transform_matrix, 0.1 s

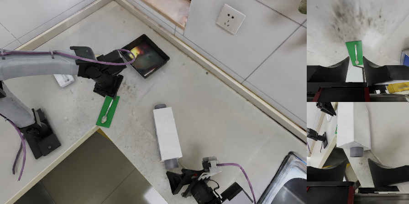R 350 -171 76, 11 87 -47, 71 -40 -58, 74. L 321 246 64, 15 9 -98, 54 -84 1, 46. Camera 284 -114 725, 24 30 -92, 79 -61 0
right matrix: 0.698 0.708 0.110 0.350 0.271 -0.403 0.874 -0.171 0.663 -0.580 -0.473 0.076; gripper: 0.074
left matrix: 0.827 0.542 0.151 0.321 0.534 -0.840 0.091 0.246 0.177 0.005 -0.984 0.064; gripper: 0.046

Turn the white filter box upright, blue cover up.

right matrix: 0.577 0.792 0.198 0.340 0.370 -0.470 0.802 -0.168 0.728 -0.389 -0.564 0.083
left matrix: 0.827 0.541 0.151 0.321 0.534 -0.841 0.090 0.246 0.175 0.006 -0.985 0.064; gripper: 0.045
